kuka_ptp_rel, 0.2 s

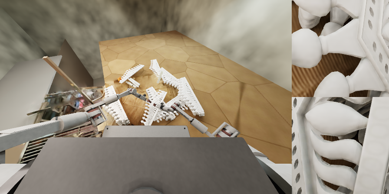R joints 125 -72 -142 -78 25 54 68, 589 -125 97, 55 25 -80, -23 -87 -44, 78. L joints -125 -95 148 -46 -58 44 5, 655 -31 102, 11 -60 -79, -58 -69 44, 78. Torso joints 11. Base. Camera 114 -1 948, 59 0 -81, 0 -100 0

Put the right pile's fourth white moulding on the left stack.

R: PTP_REL {A1 1.09, A2 0.86, A3 1.64, A4 -5.00, A5 0.95, A6 5.52, A7 0.20}
L: PTP_REL {A1 -0.69, A2 2.95, A3 1.82, A4 -7.89, A5 1.86, A6 3.13, A7 -6.77}
